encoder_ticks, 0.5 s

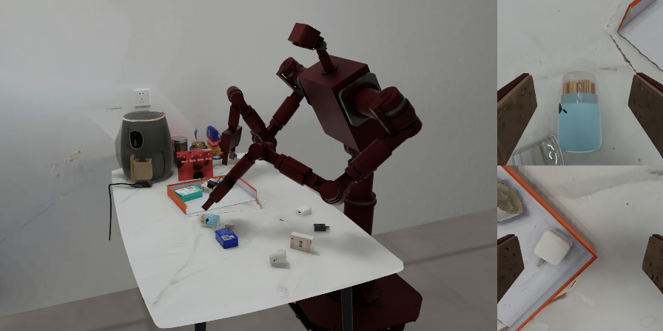R joints 161 -96 -91 -103 -15 137 31, 372 -288 120, 12 -10 -99, -63 -78 0, 74. L joints 14 97 -38 -73 -20 70 -21, 563 77 91, 53 -36 -77, -56 -83 0, 58. Camera 986 1678 841, -32 -88 -34, -94 34 0
3877,955,1016,879,1875,3610,2402,74,2207,3152,1614,1215,1826,2847,1807,58

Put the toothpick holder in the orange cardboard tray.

3877,955,1016,878,1875,3610,2400,74,2230,3145,1619,1233,1833,2809,1815,58
